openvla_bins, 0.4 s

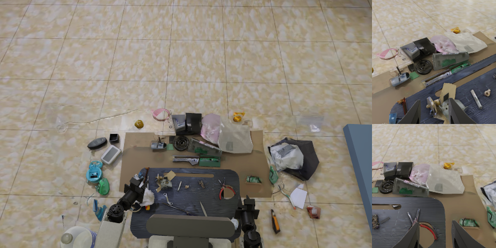R 267 343 1241, 1 -62 78, 100 1 -1, 30. L -200 275 1288, 47 -51 73, 86 45 -24, 27. Camera 1487, -1 -49 -87

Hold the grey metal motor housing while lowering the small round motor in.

127 160 137 122 127 127 85 131 135 146 125 140 158 75
